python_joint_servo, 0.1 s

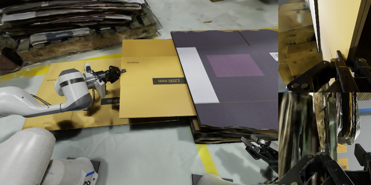R joints 20 -60 -125 -154 6 111 -46, 214 -423 128, 65 76 5, 1 -7 100, 48. L joints -90 -91 100 -149 -46 189 61, 527 163 143, 57 -79 -23, -3 25 -97, 15. Camera 72 -10 684, 51 10 -86, 11 -99 -5
right.servo_j([0.343, -1.042, -2.190, -2.682, 0.103, 1.939, -0.797])
right.gripper.move(0.048)
left.servo_j([-1.571, -1.586, 1.752, -2.603, -0.811, 3.301, 1.064])
left.gripper.move(0.015)

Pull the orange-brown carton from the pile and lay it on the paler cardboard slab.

left.servo_j([-1.561, -1.533, 1.722, -2.626, -0.833, 3.306, 1.028])
left.gripper.move(0.000)
